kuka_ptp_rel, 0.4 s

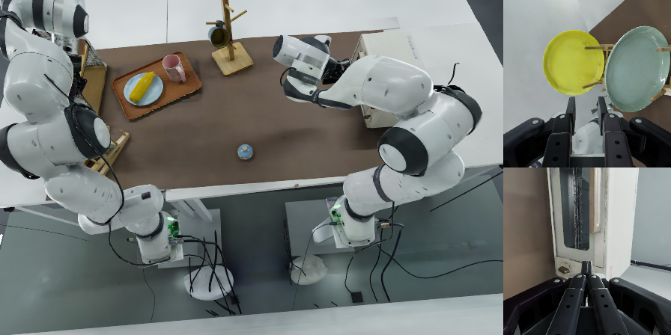R joints -3 -9 31 -127 -45 89 40, 432 -393 233, 3 -83 -56, -1 -56 83, 1. L joints 8 -2 -7 -103 28 64 -52, 359 602 303, -65 34 -68, 60 -31 -73, 26. Camera -229 14 1065, 37 -2 -93, -8 -100 -2

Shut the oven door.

R: PTP_REL {A1 0.10, A2 -0.17, A3 -0.23, A4 -0.13, A5 0.21, A6 0.32, A7 -0.31}
R: GRIP(1.6)
L: PTP_REL {A1 -0.21, A2 0.14, A3 0.15, A4 0.35, A5 0.20, A6 -0.12, A7 0.01}
L: GRIP(26.1)
